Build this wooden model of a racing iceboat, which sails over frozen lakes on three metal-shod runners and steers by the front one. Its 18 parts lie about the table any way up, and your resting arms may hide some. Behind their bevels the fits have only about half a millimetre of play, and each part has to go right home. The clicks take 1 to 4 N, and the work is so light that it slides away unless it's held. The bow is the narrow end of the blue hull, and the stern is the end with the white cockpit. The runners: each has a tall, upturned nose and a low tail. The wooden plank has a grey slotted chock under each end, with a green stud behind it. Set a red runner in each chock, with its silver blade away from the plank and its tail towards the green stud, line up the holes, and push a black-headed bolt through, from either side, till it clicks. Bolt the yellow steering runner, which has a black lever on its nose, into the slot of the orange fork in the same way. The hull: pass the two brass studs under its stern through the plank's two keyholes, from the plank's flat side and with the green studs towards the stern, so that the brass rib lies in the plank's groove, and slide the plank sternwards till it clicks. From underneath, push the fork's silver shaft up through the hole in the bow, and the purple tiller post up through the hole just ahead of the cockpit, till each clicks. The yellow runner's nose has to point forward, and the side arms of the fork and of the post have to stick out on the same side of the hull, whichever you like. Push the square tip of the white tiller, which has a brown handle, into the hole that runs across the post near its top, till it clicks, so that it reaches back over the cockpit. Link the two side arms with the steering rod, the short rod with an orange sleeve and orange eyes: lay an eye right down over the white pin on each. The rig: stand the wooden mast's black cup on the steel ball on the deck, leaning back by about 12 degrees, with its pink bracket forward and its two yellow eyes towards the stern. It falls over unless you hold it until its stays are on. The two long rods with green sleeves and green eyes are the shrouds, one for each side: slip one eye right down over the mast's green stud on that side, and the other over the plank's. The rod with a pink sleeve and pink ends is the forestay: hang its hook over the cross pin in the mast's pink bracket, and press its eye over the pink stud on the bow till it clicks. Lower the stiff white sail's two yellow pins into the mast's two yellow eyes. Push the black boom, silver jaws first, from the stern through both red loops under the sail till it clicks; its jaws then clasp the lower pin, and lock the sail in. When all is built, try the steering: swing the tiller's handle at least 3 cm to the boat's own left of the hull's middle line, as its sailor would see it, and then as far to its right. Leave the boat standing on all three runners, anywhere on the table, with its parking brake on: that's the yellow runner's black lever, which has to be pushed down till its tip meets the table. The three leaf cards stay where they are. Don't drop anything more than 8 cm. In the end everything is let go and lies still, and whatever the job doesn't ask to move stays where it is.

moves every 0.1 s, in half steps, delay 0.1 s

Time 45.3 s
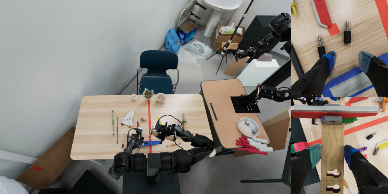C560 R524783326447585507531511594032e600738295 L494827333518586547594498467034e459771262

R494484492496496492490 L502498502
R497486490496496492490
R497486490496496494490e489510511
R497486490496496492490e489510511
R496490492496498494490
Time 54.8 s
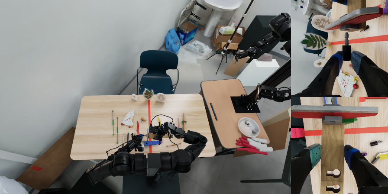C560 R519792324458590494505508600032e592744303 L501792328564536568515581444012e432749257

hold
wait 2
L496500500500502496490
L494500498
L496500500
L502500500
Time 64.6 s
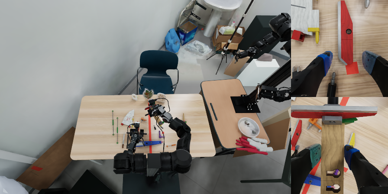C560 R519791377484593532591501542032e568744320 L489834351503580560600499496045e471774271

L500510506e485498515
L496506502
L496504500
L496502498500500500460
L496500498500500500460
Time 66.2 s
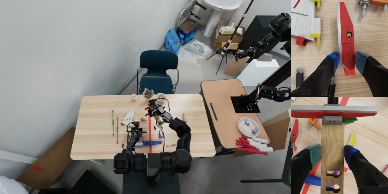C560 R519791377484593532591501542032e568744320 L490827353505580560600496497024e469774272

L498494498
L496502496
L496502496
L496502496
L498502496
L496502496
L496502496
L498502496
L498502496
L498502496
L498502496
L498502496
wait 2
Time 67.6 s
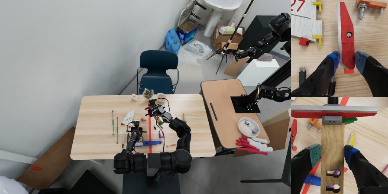C560 R519791377484593532591501542032e568744320 L489826353504580560600497497024e467773271

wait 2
R506506504498502500490 L491490487506508508490
R512510507 L481478477509516515490
R518516509 L482484469513522519490
R518520509496502502490 L488492471517526521490
R520522507494504502490 L494498470515528521490
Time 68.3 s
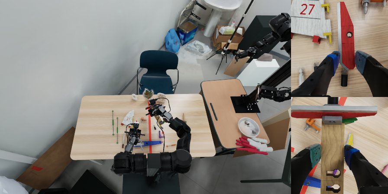C560 R521793378485594532591501542032e568744320 L485823348502574567598512484024e461772266

R520522507494504502490 L495494472515528521490
R516522507496504502490 L499488478517528521490
R518524507496506502490 L503486478515528521490
R512524503494504502490 L509482480515526521490
R510524503494504502490 L513478483517526521490
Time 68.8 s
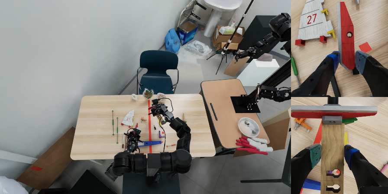C560 R527799380486595529592501539032e567744320 L484820342505565576586535464024e454768260

R506526502494506502490 L517474487517528519490
R506528500492506502490 L517470489515528521490
R498526494492506502490 L522464493517526521490
R494524492492508502490 L528462493517526519490
R485520487492506502490 L532460496515526521490
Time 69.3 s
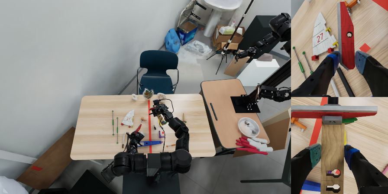C560 R528805380488596524594503535032e564745320 L489812340512554583567557453023e449765259

R481516485494506500490 L532456498515526521490
R477512481494506500490 L540450502517528521490
R477510481494504500490 L542446508517528521490
R477506481494504500490 L548442511517526519490
R475504481 L547438513517526519490
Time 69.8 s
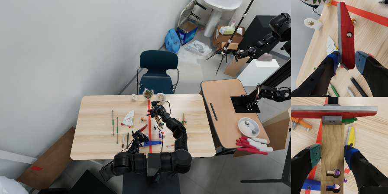C560 R523807377489597521596504529032e561746320 L498800340522546586542575449023e446764261

R483504487 L532458510511516511490
R485504487498502500490 L531456512511514511490
R485504487 L541450512513518517490
R481502487496500500490 L541450512511518511490
R485502487 L535456512510514509490
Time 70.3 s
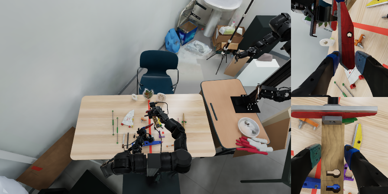C560 R519807374489597520596505528032e559747320 L508789342531541586523584451023e447766266

R489502489 L531462514510512509490e517512517
R492504492 L531462514510512507490e519512515
R490502491498500500490 L524470509506508506490
R490502491 L517472511506506504490
R492502494 L516476509506506502490
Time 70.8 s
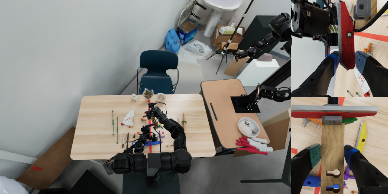C560 R517807373490598519596505527032e558747320 L514782344535539585512588454023e450768269

R492502494498500498490 L514488505504504502490
R492502492 L516496501504504502490
R490502491 L518502499504504502490
R492502492 L516504499502504504490
R490500491 L516506499502504504490
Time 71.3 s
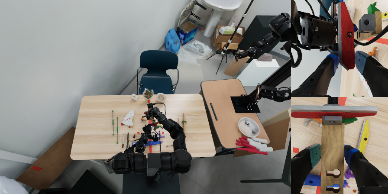C560 R516807372491598519596504527032e557747320 L517781344537538585509590456023e452768271

R490500493498500500490 L512502501
R496502496 L506502500
R498502496
R500504496
R502504498
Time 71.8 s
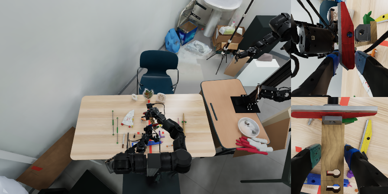C560 R515807371491598518596504527032e557747320 L519781344538537585507590457023e453769272

R502504498
R500504498
hold
R500502498
R498502496
R498502496
R500504496
R500504498
hold
L500498502
R498502496 L502496504500500498490
R498502496 L502500502
L500508498
L500508496
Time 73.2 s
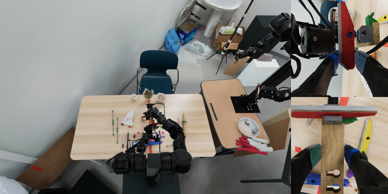C560 R515807371491598518596504527032e557747320 L519781345538537585507590458023e453769272

L500504498
hold
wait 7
L500504496
L500508496500500498490
L500510494
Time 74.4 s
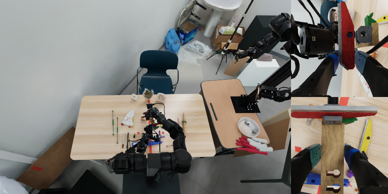C560 R515807371491598518596504527032e557747320 L519782344539536585509590457023e453769271

L498512494
L500512494
L500514494
L500514494
L500514494
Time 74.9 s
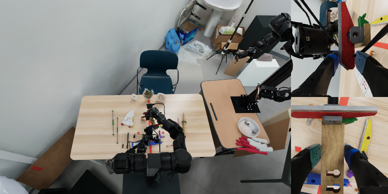C560 R515807371491598518596504527032e557747320 L519784343538536585509590458023e453769270

L500508496
L498504498
hold
hold
L498500500498500500514
L498500500498500500512
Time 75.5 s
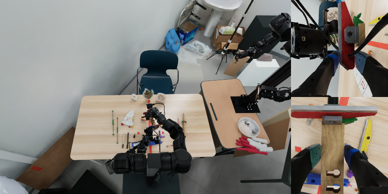C560 R515807371491598518596504527032e557747320 L519786342538536585509590457024e453769270

L498500500500498500510
hold
hold
hold
L485490477
L470480452498496498500
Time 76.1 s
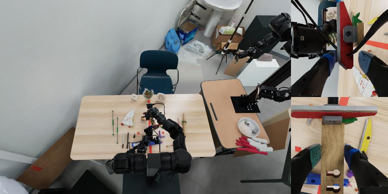C560 R515807371491598518596504527032e557747320 L518786341537537585509590457034e452768269

L473480448496496496500
L471496484491486489500
L461514516485476485500
L450522529485470483500
L450526527485470483500
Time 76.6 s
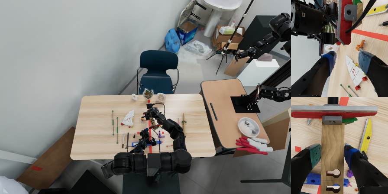C560 R515807371491598518596504527032e557747320 L509786338529541586524584452034e448766263

L451528521481470485500
L453528520481470485500
L455528516483470485500
L455532512481470485500
L458532508481470485500
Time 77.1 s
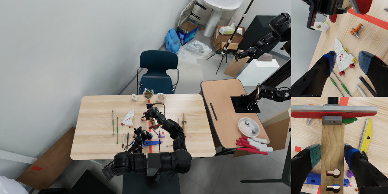C560 R515807371491598518596504527032e557747320 L497794342513553584548570447034e450767262

L458530506481470485500
L462532502479470483500
L462532500479470483500
L466532496479472483500
L468532494479472485500
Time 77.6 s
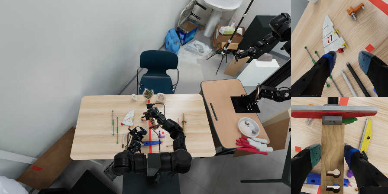C560 R515807371491598518596504527032e557747320 L488802342502567574570552451034e454769260

L472530491479474485500e524510491
L475530489479474483500e524508493
L479532485477474481500
L481530483477474483500
L487526481477474483500
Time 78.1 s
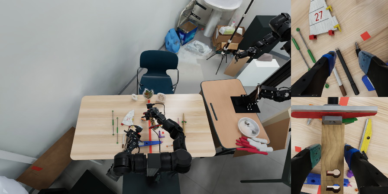C560 R515807371491598518596504527032e557747320 L482810338498581559586531460034e458770259

L489524481477476481500
L495522482477476479500
L495520482477476481500
R513500487514504507490 L501516482477478479500
R525500473525506513490 L503514482477478479500
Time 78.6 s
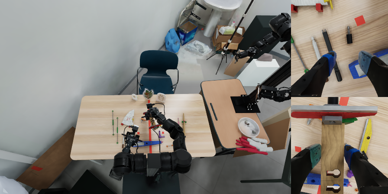C560 R515806371489597522596505526032e560749318 L481816331503592539596508475034e462772260

R534502464525504513490 L504536496485484485500
R524498469523504513490 L505552512492492492500
R515494477519502513490 L505554510492496496500
R519496477519504511490 L504528508
R523496477521506511490e535530440 L504508504
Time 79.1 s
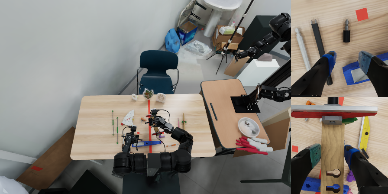C560 R521806364481589541597510524032e575756307 L481826331506595531599499483034e465773263

R519498477518504509490e527532439 L504498504
R511500485510502507490 L506498506
R508496492510502507490 L504498504
R512494495512502507490 L504498504
R515498491510502505490 L504498504
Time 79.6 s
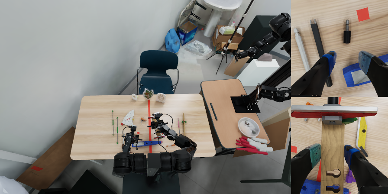C560 R524806360477583551597513523032e580761297 L481826331506595531599499483034e465773263

R513498489510502505490e504518460 L504498504
R510496493512502505490e502520456 L504498504
R511498489510504507490 L504498504
R504496492506502504490 L504498504
R504496500 L504498502
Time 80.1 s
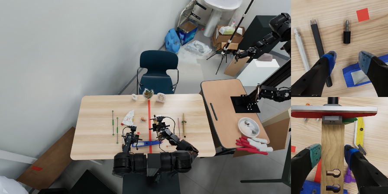C560 R527806356475578557596515522032e582763290 L481826332506595531599499483034e465773263

R504496504e496504494
R504496504e496504494
R502496504
hold
R500496502
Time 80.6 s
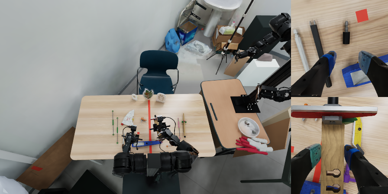C560 R527806357475578558597514522032e582763289 L482826332507595531599499483034e466773264

hold
R498496502
R498496502
R500496502
R500496502
R500496502
R500496504
R500496504 L502514504
L504528508
L504536508
L504536508
L502530506
L498526504
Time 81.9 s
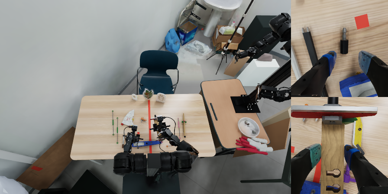C560 R527805357475578558597514522032e582763289 L484833334508595531599498483034e467773266

L496518504
L498512502
L498504502
hold
L498502500500502502466
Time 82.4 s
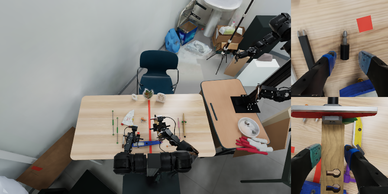C560 R527805357475578558597514522032e582763289 L483835335507595531599498483034e468774267

L498502498500502502466
L496502498500500502480
L496502500500500500488
L496500500500500500488
L496502498500500502488
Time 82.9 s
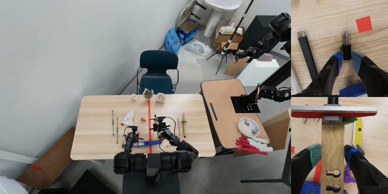C560 R527805357475578558597514522032e582763289 L484835335508595531598498482012e468774267

L496494498
L496488498
L496476500
L496468498
L492466500
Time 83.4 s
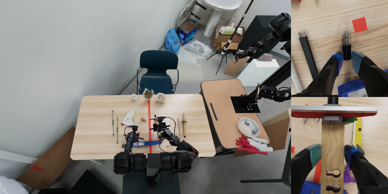C560 R527805357475578558597514522032e582763289 L485831335508595531598498481012e467774267

L492466500e482496499
L492480500e484496499
L494492500
L498498498
hold
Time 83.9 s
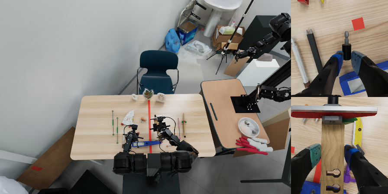C560 R527805357475578558597514522032e581764289 L484827335508595531598498482012e465773267

L496500498
L496502498
L496502498
L496502498
L496502498
L496500500
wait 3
R489494525494504500490
R475486551490510499490
R477482553494510500490
R477484553492508498490e446504541
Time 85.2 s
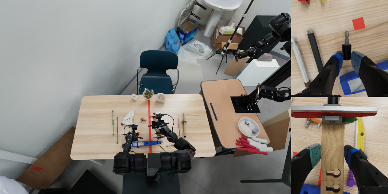C560 R524803364477580556597516517032e575764295 L483827335507595531598498482012e465773267

R477488557486510497490e433500547
R475484549492510502490
R493488528 L510480495501496490490
R502500506 L522458491499494478490
R504502500 L532456492502492470490
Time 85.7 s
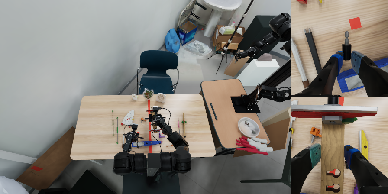C560 R520801372481583552598515512032e566764302 L486823334514594531598491484012e466773266

Re486510491 L536468492502492466490
Re483512489 L541476486500490464490
R498504498 L543476488500490464490
R500504498 L543474488500490464490e499498478
L541474488502490464490e497496478
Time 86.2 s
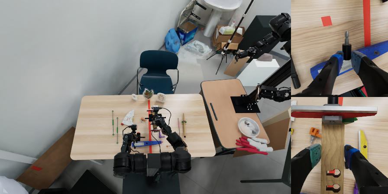C560 R520801373481583552598515511032e564765301 L497815331540585533591460492012e468773261

L537476488502490466490
L539476486500490464490
Re486508491 L541474488500490464490
Re486508491 L539476488500490464490
R498502498 L541476488500490464490e505494476
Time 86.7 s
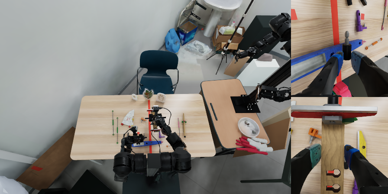C560 R520801373481583552598515511032e563765300 L507809328562569536575434499012e470772255

L539476488500490464490e501494476
L539478486500492466490
L539478484500490464490
L541476486498490462490
L539480486498490464490e503492480
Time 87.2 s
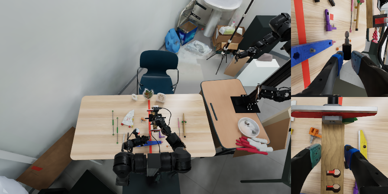C560 R520801373481583552598515511032e562766300 L518802324578546542549413503012e473771249

L539478488498490464490e497492480
Re490504493 L541480480498492466490
Re490506493 L525490489499494480490
L522490491497496480490
L522484493499494478490
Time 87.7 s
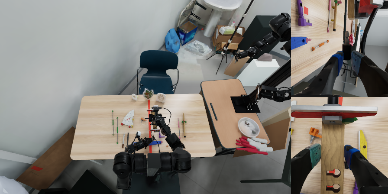C560 R520801373481583552598515511032e561766299 L525797322584526547526404506012e475769245

L524486493499492478490e505496490
L516492495499496486490e494498496
L510498503498500492490
L503498512500498494490
L503498516
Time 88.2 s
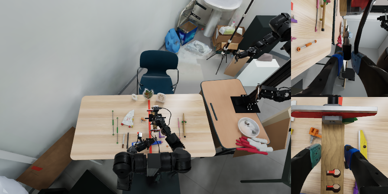C560 R520801373481583552598515511032e561766299 L529795322585517550515401508012e476769245

L505496518500498494490
L505494518500498492490
L505496516500498494490
L503496510
L502496506
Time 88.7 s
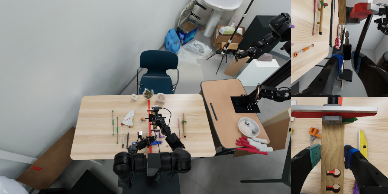C560 R520801373481583552598515511032e561766299 L529794325585514551512401508012e476770248

hold
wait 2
L504496504
L506494504
L506492506498498500490
L506492506
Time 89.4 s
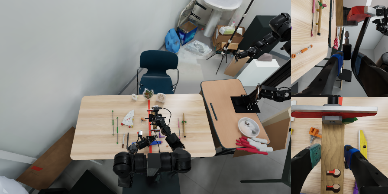C560 R520801373481583552598515511032e561766299 L530794326585514551511401509012e477770248

L508490504
L508492504
L504494504
L502496504
L500498502
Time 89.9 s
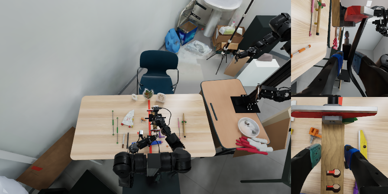C560 R520801373481583552598515511032e561766299 L531793327585514551510401510012e478770248

L500498502
hold
L500498504500494500490
L500496506500490500490
L502496502500492500490
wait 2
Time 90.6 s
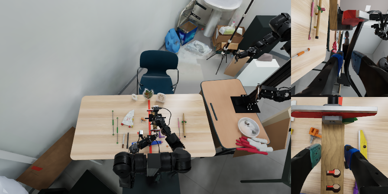C560 R520801373481583552598515511032e561766299 L531792328582514555510401510012e479770248

hold
hold
L502500494500502500490
L503502488
L501502490
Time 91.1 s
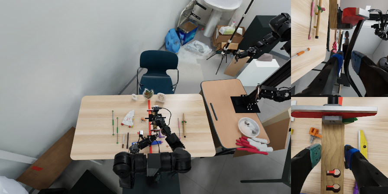C560 R520801373481583552598515511032e561766299 L531792327582514555510401510012e479770247

L500502498
L500500508e485506511
L500500506e485504509
hold
hold
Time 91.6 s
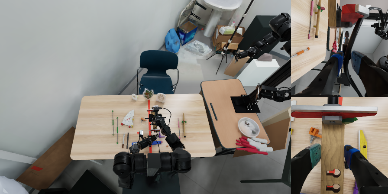C560 R520801373481583552598515511032e561766299 L532792327583514554510401509012e478770247

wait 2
L496502498500502500490
L496502494
L498504498
L498502504
L498502504
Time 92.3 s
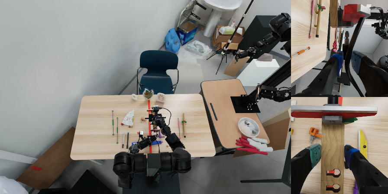C560 R520801373481583552598515511032e561766299 L531793327583514554510401510012e477770248

hold
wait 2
L500500502
L500500504
L498500506
L498500506
